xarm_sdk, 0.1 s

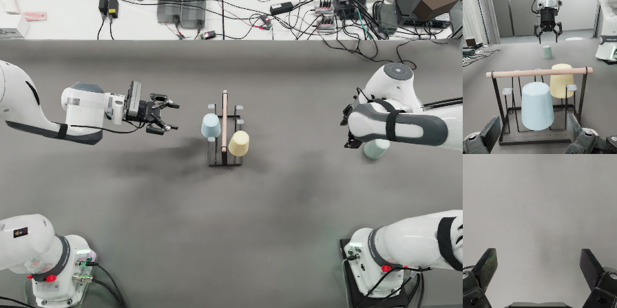R 382 -453 144, -1 -1 -100, -100 3 1, 85. L 443 149 186, 0 -95 -31, -100 0 0, 79. Camera -69 -8 1029, 40 -3 -92, -3 -100 2
right.set_servo_cartesian([382.5, -452.6, 144.4, 179.3, -0.6, -91.5])
right.set_gripper_position(845)
left.set_servo_cartesian([443.4, 148.6, 186.1, -179.6, -71.9, -90.5])
left.set_gripper_position(790)

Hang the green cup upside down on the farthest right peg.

right.set_servo_cartesian([380.3, -500.5, 136.3, 179.8, -0.2, -89.9])
right.set_gripper_position(848)
left.set_servo_cartesian([443.5, 148.6, 186.2, -179.6, -71.9, -90.6])
left.set_gripper_position(788)
